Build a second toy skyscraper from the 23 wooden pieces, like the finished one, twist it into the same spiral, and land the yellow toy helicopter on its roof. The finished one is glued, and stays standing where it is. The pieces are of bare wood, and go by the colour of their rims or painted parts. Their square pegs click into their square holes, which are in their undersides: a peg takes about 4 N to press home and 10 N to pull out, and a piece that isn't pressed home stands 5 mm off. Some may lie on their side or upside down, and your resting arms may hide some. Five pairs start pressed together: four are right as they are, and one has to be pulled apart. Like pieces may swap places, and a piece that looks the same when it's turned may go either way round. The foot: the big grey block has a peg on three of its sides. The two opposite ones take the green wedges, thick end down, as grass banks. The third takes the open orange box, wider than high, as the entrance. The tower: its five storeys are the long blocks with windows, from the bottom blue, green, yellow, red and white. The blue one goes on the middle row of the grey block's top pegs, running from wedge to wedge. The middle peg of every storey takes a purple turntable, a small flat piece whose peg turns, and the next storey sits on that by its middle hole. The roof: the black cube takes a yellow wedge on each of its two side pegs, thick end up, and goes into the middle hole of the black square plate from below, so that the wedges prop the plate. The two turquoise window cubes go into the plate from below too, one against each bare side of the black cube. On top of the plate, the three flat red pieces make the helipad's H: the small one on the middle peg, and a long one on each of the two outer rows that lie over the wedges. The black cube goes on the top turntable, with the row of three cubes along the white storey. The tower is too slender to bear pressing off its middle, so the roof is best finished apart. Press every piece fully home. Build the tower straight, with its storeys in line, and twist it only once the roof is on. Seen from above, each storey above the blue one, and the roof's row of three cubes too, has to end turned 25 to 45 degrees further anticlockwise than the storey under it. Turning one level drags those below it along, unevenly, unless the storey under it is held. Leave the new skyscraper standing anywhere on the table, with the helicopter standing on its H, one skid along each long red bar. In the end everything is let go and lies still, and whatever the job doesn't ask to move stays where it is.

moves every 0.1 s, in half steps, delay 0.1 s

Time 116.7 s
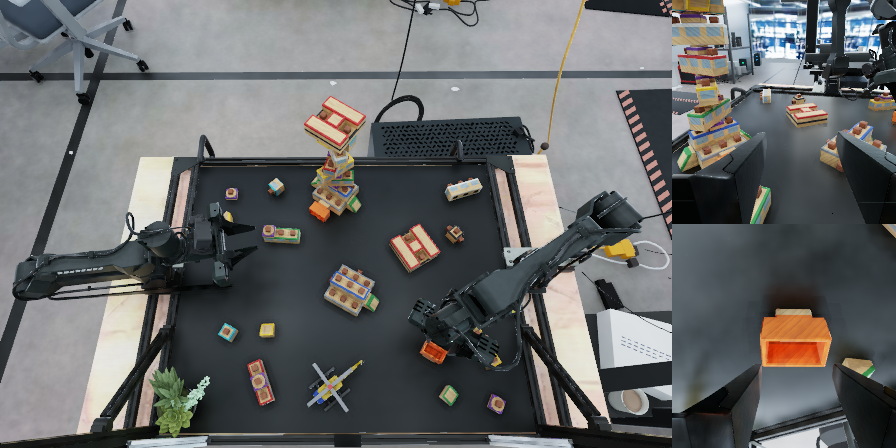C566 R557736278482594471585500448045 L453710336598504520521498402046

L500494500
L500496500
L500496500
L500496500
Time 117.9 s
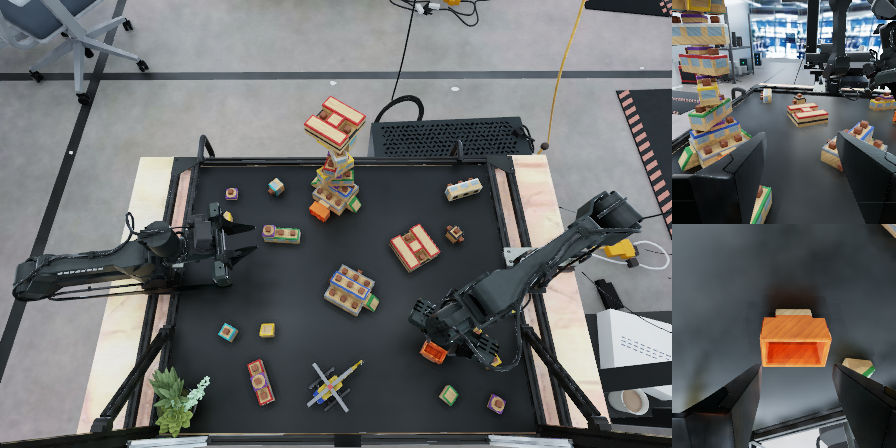C566 R557736278482594471585500448045 L453710336598504520520498402046

L500492500
L500496500
L500494500
L501494498
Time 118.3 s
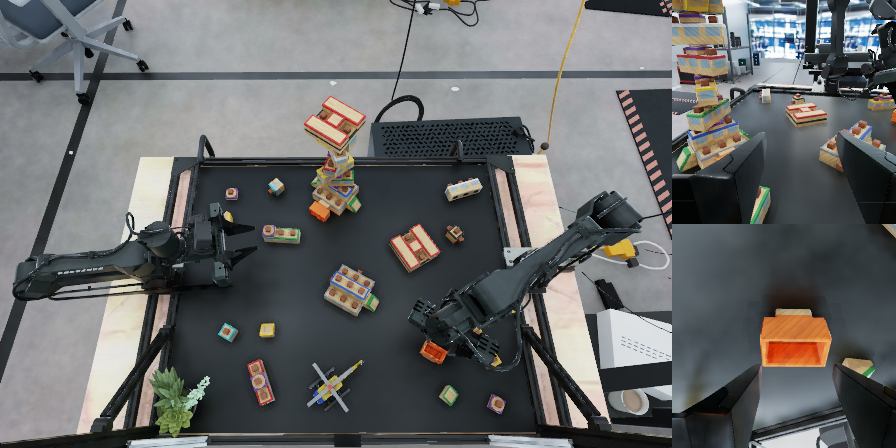C566 R557736278482594471585500448045 L453710335598504520520498402046

L500494500
L499494502
hold
L500494500
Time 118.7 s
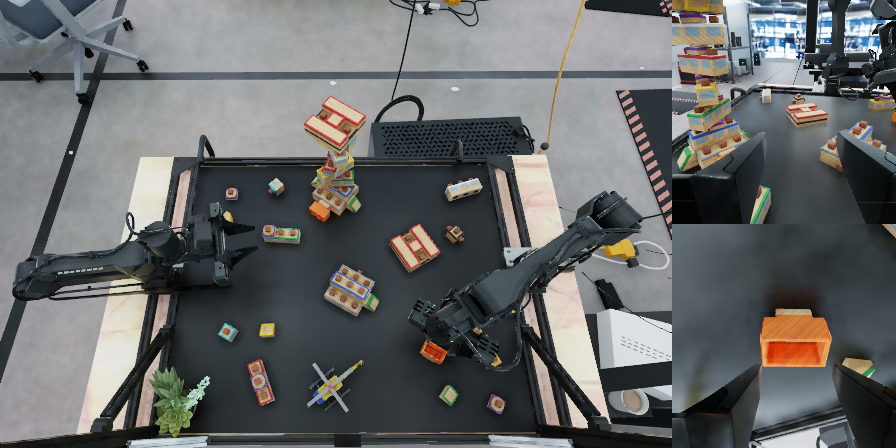C566 R557736278482594471585500448045 L453710336598504521521498402046

L500494500
L500494500
L498494499
L500494500
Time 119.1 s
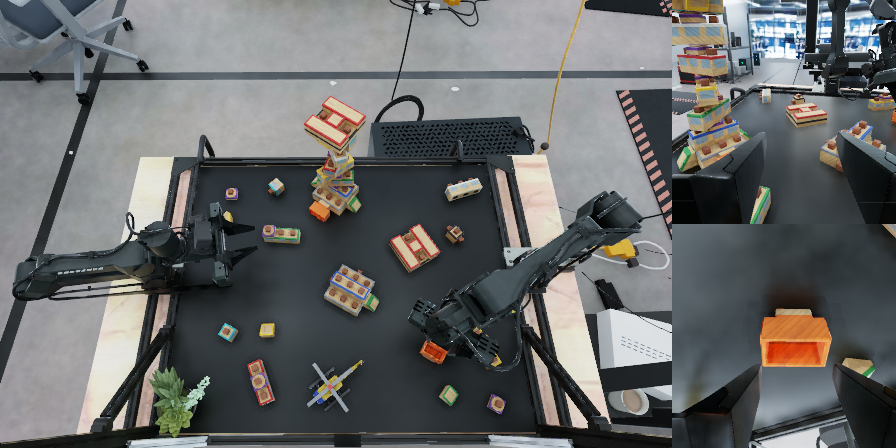C566 R557736278482594471585500448045 L453710336598504520520498402046

L499496502
hold
hold
L500494500
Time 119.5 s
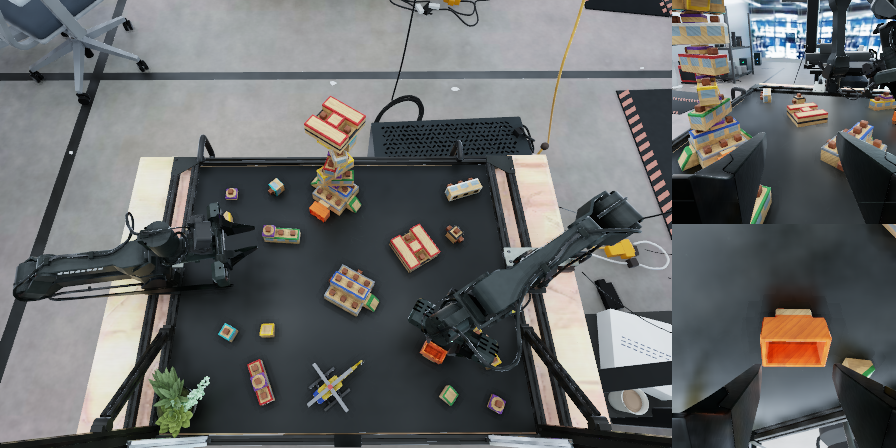C566 R557736278482594471585500448045 L453710336598504521521498402046

L500494500
L500496500
L500494500
L501494498
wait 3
